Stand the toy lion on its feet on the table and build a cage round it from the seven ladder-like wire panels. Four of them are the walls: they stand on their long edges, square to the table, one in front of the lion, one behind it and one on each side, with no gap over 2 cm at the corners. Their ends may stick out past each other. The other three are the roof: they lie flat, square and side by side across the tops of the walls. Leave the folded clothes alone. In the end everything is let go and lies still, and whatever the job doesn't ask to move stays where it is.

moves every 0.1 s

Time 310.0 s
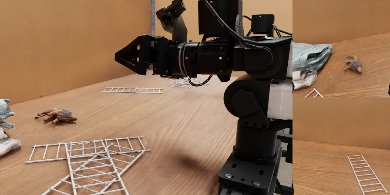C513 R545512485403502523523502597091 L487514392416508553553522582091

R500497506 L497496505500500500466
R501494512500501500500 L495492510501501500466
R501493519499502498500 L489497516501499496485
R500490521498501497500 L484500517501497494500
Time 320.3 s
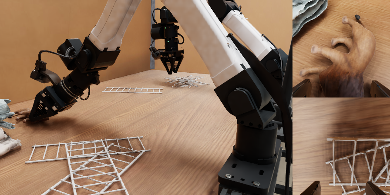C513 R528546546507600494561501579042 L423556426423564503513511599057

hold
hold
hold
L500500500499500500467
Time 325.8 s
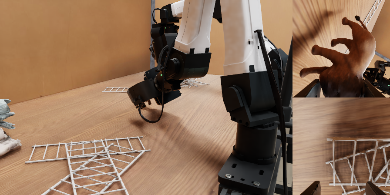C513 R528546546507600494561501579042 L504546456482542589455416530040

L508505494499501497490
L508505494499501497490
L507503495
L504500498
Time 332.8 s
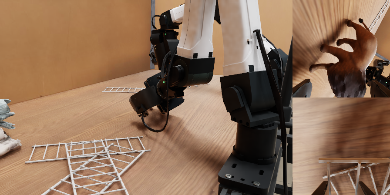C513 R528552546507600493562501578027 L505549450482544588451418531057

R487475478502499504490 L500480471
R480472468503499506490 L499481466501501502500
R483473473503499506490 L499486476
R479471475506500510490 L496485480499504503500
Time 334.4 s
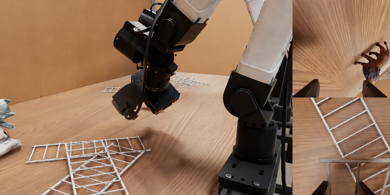C513 R497540510463591519555505583027 L500546416497569572444439556042

R484476472512502516490 L480482481495509507500
R486477474512502515490 L480484482495509507500
R486477473512502515490 L478486478493510507500
R486477473513503516490 L478488472490511505500
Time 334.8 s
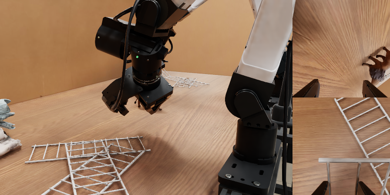C513 R488538498447580527553506585027 L497543407504576565445448565042

R489478477512504515490 L477489473491510506500
R489478475512503516490 L473491470489511508500
R488477476513504517490 L474493464486511506500
R489477478512504516490 L474495464485511506500
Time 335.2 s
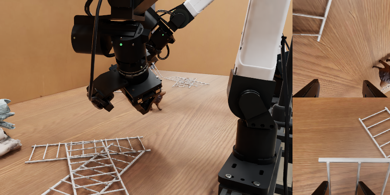C513 R480535487434567534551506586027 L492541397511583555449457574042

R490480476512504515490 L473496461484511506500
R490485476513504515490 L474497458483511505500
R492491477512504513490 L475498458483510504500
R493501476513504510490 L476499456482511503500
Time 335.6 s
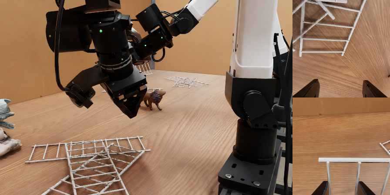C513 R473528478423550539549508587027 L487540387515589543453468582042

R493505476513504510490 L477498454481511502500
R494504478513504510490 L477498456482510502500
R495505475514504509490 L477499455483509502500
R494505474514504509490 L478499453484509501500
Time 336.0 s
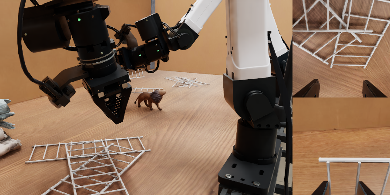C513 R467529466416532544548508587027 L481540374520594526460483590042

R493505472514504509490 L479499452485508500500
R490503470513503508490 L480500455488507501500
R488499469511504508490 L481501459491506501500
R488497468510504507490 L484502462493505501500
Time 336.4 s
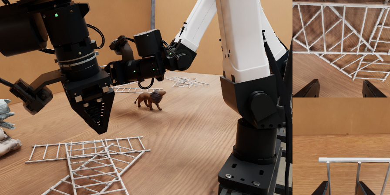C513 R462534454413519546547504588027 L475541362521596517463491592042

R492503470508504505490 L486507469494505501500
R495507474506503503490 L489510475496504501500
R498507479505504502490 L490511481497504501500
R500501488503504502490 L491507485497503502500
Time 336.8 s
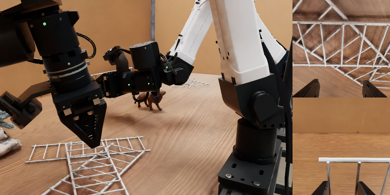C513 R459539445413516547547501588027 L474544356523596516464493593042

R501500493502503502490 L492506489497503502500
R501501496502503503490 L494506492497502502500
R501504496502503503490 L496507492497502501500
R503506496502502501490 L498508493
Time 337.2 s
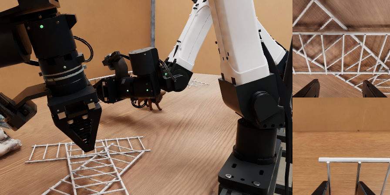C513 R459542443414514548549501587027 L472545355520597515466493594042

R503503495 L501508493498501498500
R502499497 L502507494498501498500
R501499498501502502490 L502506494498501498500
R501501498 L502505494
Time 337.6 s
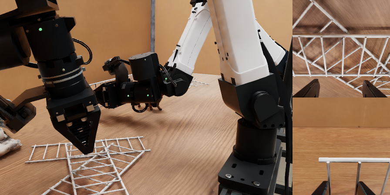C513 R459545443414515548549501587027 L471546355520597515466493594042

R501501499 L502505494
R501498498 L502505494
R501495498 L502504495
R501492498501501503490 L502502496
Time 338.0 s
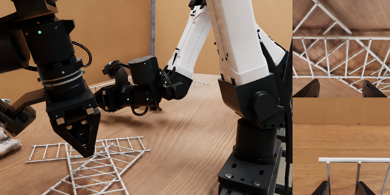C513 R459547443414515549549500587027 L472547354521597513466494594042

R501492498501501503490 L501501498
R502493499
R502496499
R501496499
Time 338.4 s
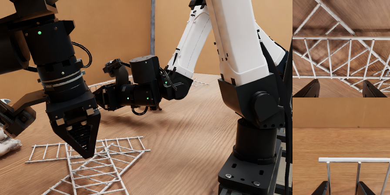C513 R459546442414513549550501587027 L472547354522597513467495594042

R501497500
R500498500
hold
hold
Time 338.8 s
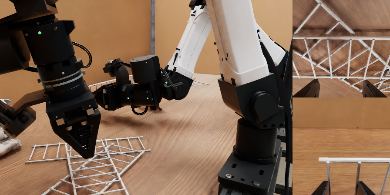C513 R459545442414513550550500587027 L472547354522597513467495594042

hold
R500500500 L500503500
R500502500 L500506500
R500503500 L501507500
R500505500 L501507500
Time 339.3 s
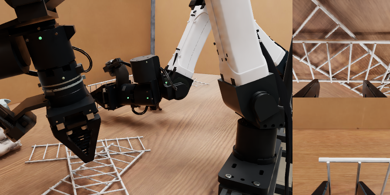C513 R459545442414512550550501587027 L472548354521597513467495594042

R500506500 L501507500
R501507500 L500506500
R501508500 L501507500
R501508500 L500507500
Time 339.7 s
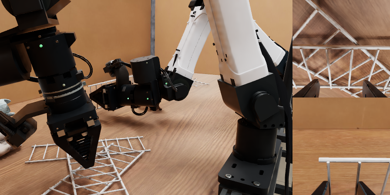C513 R459545442414512550550501587027 L472551354521597513467495594042

R501508500 L501507500
R501508500 L501507500
R500508500 L501507500
R500508500 L501506500
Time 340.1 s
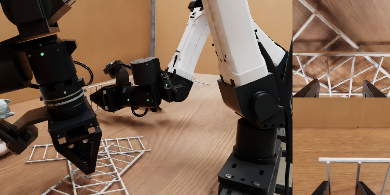C513 R459547442414512550550501587027 L472554354521597513467495594042

R500508500 L501507500
R500507500 L500507500
R500506500 L500507500
R500506500 L500505500
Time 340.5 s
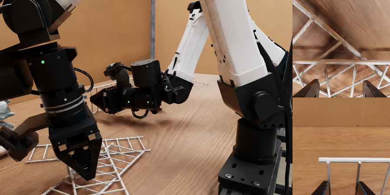C513 R460548442414512550550501587027 L472556354522597513466495594042

R500505500 L500503501
R500505500 L500501500
R500504500
R500504500
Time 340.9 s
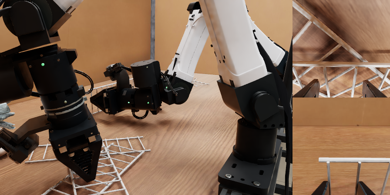C513 R460548442414512550550501587027 L472557354522597513466495594042

R500504500
R499503500
R500502500
hold
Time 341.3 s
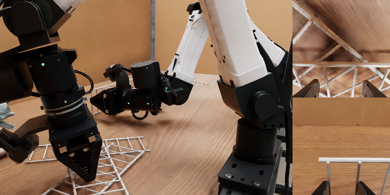C513 R460549442414512550550500587027 L472557354522597513466495594042

hold
R500501500499500499515 L500500501500500500472
R500501500499500499515 L500500501500500500472
R500501500499500500511 L500500501500500500487
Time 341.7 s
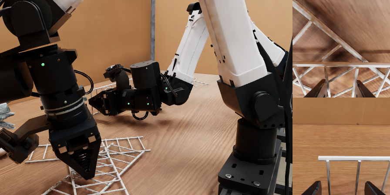C513 R460549443414513550550500586040 L472557353522597513467495594027

L500499501500500500488
L500499501500500500488
L500500501
R506498498501500499500
R512497496
R520495492 L494490500499500503490
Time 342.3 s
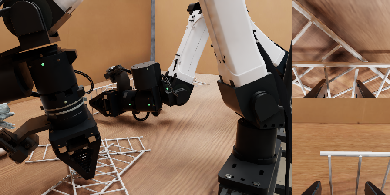C513 R461551441414514549550499587041 L472557353522597513467495594027

R527492490 L487480499499500506490
R526472499500501501500 L490472504499501506490
R522453509499501502500 L493465510500502506490
R518441520498501501500 L498463517500502509490
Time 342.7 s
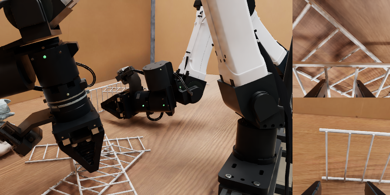C513 R469551439414517548548495588041 L474554354524596513467496594027

R516441525498501499500 L502464523500502511490
R513453523498500499500 L506470521500501509490
R514458527498498495500 L513477526501502509490
R517463529499495490500 L515480530502502512490
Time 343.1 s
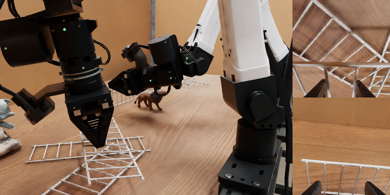C513 R474537446415524547546490588041 L477546362515598510474494596027

R516462527498495492500 L514480531503503513490
R515459528496494492500 L511479531503503516490
R518466530497492488500 L512482532504504518490
R516474527497493490500 L511486528504503515490
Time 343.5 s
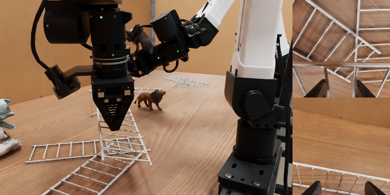C513 R480527455418538543541485590041 L482542371500599511482490598027

R516474528497492490500 L512485529504503516490
R519479529499491486500 L512485531504504517490
R517481526500492488500 L512486526503503515490
R515476527499491489500 L511486525503503516490
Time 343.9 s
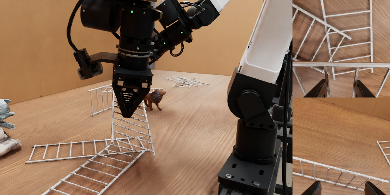C513 R486524465424553539533479592041 L487539381485598515493483598027

R516476528500490487500 L511487527502503517490
R511473525499491491500 L511488522502502515490
R509468525499490493500 L510487522502501516490
R513471527500489490500 L510488524502501518490
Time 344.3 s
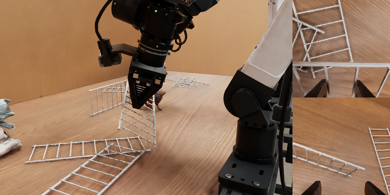C513 R493522474434567533523475594041 L492537391471594520505480598027

R512475525500490492500 L509489520502500516490
R511474527500489492500 L509489519502499517490
R514476529500488489500 L509489522502499519490
R512477526501489492500 L507489519502499517490
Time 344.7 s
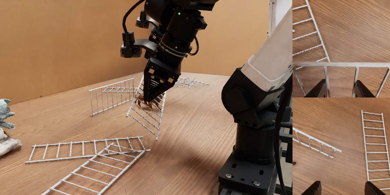C513 R499520485445578529512474596041 L497536400459587525517480597027

R511478527501489492500 L506489518502498518490
R515483529501488489500 L506488520502499520490
R512485527501489491500 L505488517503498518490
R511490529501489489500 L504488517503497519490
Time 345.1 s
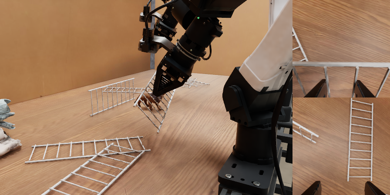C513 R504515494454585525503473596041 L502535409447579530527482595027

R515498530501488485500 L505488521504498520490
R512499528501489487500 L504490518503499518490
R513499530501489488500 L504491517503498519490
R515499532501488486500 L506490520503499521490
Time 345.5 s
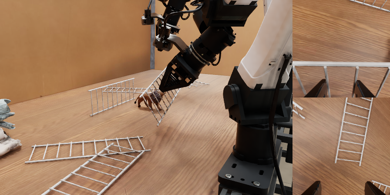C513 R510516504469592521491475596041 L507534418437568536536484592027

R513499529501490488500 L505490517502499518490
R514501532501489487500 L504490517502499519490
R517502533501488485500 L505489522504500521490
R514502531501490488500 L505490518503501519490
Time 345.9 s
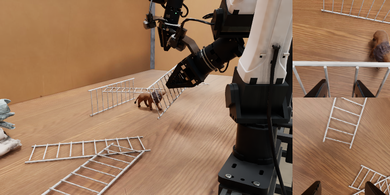C513 R516517513483597519480478595041 L512534427429556542543487589027

R515504533501490487500 L507492517501501520490
R518505535501489484500 L509491523501502522490
R516504533502490486500 L508493520500502520490
R517506534503490486500 L509494520499501518490
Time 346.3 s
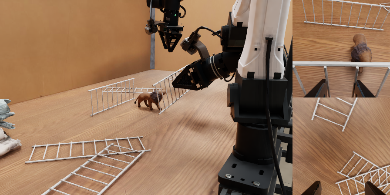C513 R521519522497599516470484594041 L516535435424543548550491586027

R519506533502490485500 L511494525499500517490
R519505534502491485500 L513495529499501516490
R521509538502491483500 L514493533502500512490
R523511541502490482500 L514494533503499509490
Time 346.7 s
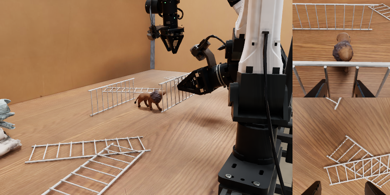C513 R525522532512598517461489591041 L521539443421535550554500584027

R521510536502491484500 L512495528503498507490
R522511537502491485500 L508498520504498505490
R523512538502491486500 L504499514504497504490
R525514541501492485500 L503503512504497503490
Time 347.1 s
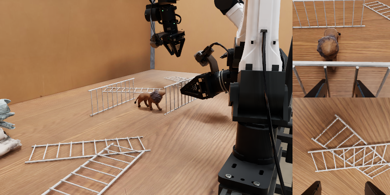C513 R531526543524595519454494589041 L524544448420533550554503584027

R522511530501493488500 L503498511504498502490
R521513530501494490500 L501496509505498502490
R520514531500494492500 L500495508506497502490
R522519534500495492500 L498498506504497502490
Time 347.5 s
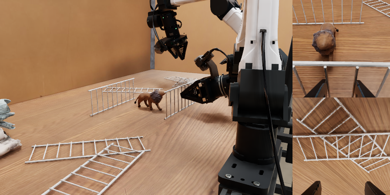C513 R536531551532592521450498587041 L524547449420532550554502584027

R522524535500496493500 L498496505503497502490
R520523530500497495500 L499491506504497502490
R518520523499497496500 L500491505504498502490
R515515514498497496500 L500491506504498502490
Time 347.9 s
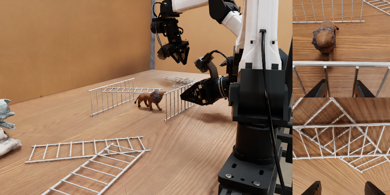C513 R540536561533591523450497586041 L524547449420532550553502584027

R514518508497497495500 L499491505504498502490
R512520506497497495500 L499491504503497502490
R513522505497498495500 L500491504503498502490
R514521504497499495500 L500493503
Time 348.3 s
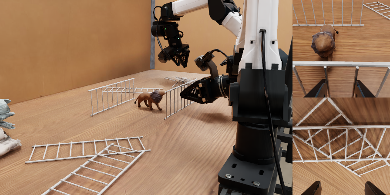C513 R540540563534591524448497585041 L524546450418530549552501585027

R514518504497499496500 L499496502
R513516503497499496500 L500497502
R512516502497499496500 L500498502
R511517501497499496500 L501499501
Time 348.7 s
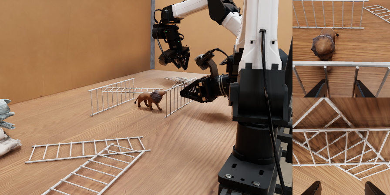C513 R541543564534591524448497585041 L524545450418529549551500586027

R511517500497499496500
R511514500497499496500
R511511500497499496500
R511509500497499497500
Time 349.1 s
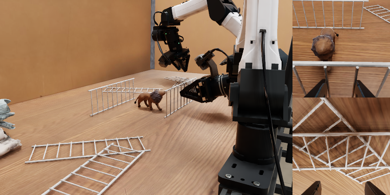C513 R541545563534591523448497585041 L524545450418529549551500586027

R511509501497499497500
R511509500497499497500
R510508500498499497500
R508506500498499497500
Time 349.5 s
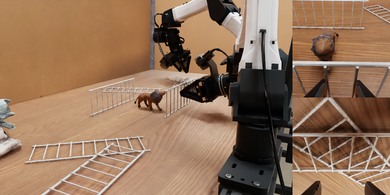C513 R543546563535591522448500585041 L524545450418529549551500586027

R505502501
R502501501
R502500500
R501500500
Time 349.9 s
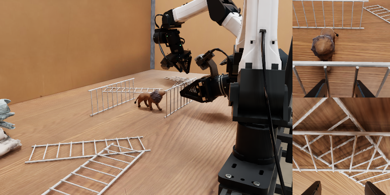C513 R544547564536591522447501585041 L524545450418529549551500586027

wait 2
R500503500 L499502500
R499506500 L498503500
R500507499 L498504500
R499509499 L499506499499499500490
R499510499 L498508498
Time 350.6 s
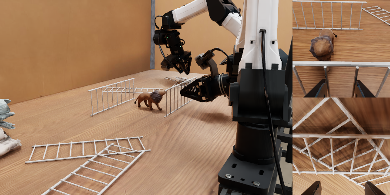C513 R544548564536591522447501585041 L524545451418528550552500586027

R499510499 L498508498
R499510498 L498507498
R499510498 L497507498
R499509498 L497507497
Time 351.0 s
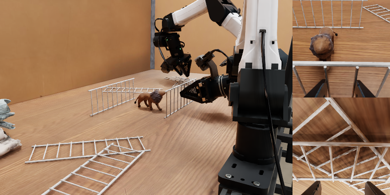C513 R544551564536591522447501585041 L524546451418529549552500586027

R499510498 L497508497
R498511498 L496508496
R498510499 L496509496
R499510498 L496509496
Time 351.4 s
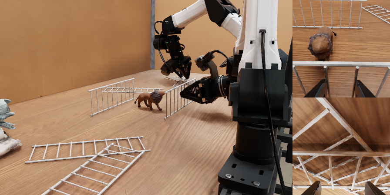C513 R544554564536591522447501585041 L524546451418528550552499586027

R498510498 L496510495
R498509498 L497509495
R499507499 L497509495
R499505499 L497508495
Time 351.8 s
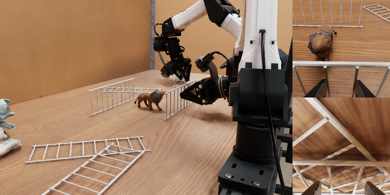C513 R544556564537591521447501585041 L524547451418528550552500586027

R499504499 L497508495
R498503499 L497507496
R498503499 L497507496
R499503499 L497506496
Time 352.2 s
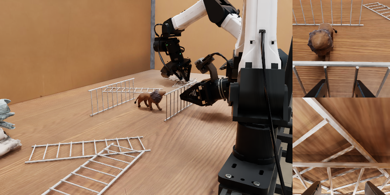C513 R544556564537591521447501585041 L524548451418529549552500586027

R499502499 L498504496
R499501499 L498503496
R499501499 L499503496
R499501499 L499502497
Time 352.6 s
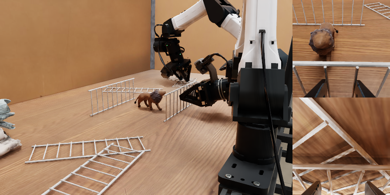C513 R544556564537591521447501585041 L523548451418528549551500586027

L499502497
L499502498
R500500500 L500500500
L500500500500500500490
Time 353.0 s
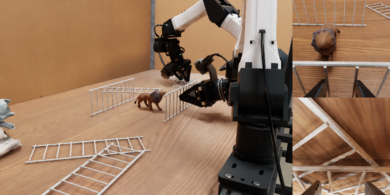C513 R544557563537591521447501585041 L523548450417528548551500586027

hold
hold
hold
R500499500500500500473 L500500500500500500515
R500499500500500500473 L500500500500500500515
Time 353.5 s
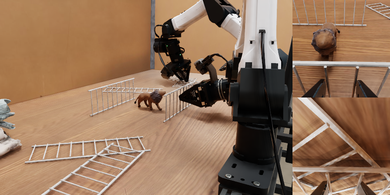C513 R544557563537591521447502585028 L523548450417528548550500586035

R500499500500500500486 L500500501500500500511
R500499500500500500488
R500499500500500500488
R500499500500500500488
R496487504502500502490 L508497499500502500500
R493474508504500504490 L515495497501504500500
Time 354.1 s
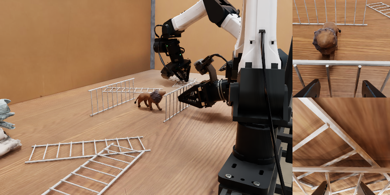C513 R544557563537591521447502585027 L523548450417528548550501586041

R487466503504499505490 L523490497503503499500
R482460496503498506490 L529484499506503499500
R481463482498497508490 L520474490508500497500
R477464470494496511490 L510466481509499495500
